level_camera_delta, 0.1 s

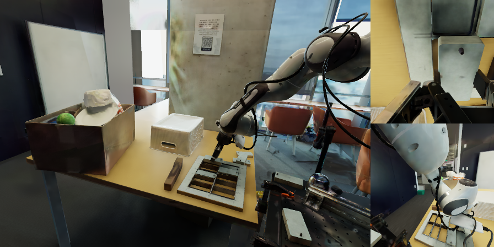R 183 496 891, -30 95 10, -35 -1 -93, 49. Camera 559, 2 32 95, 100 -5 0

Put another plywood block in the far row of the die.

R489503511502499502460
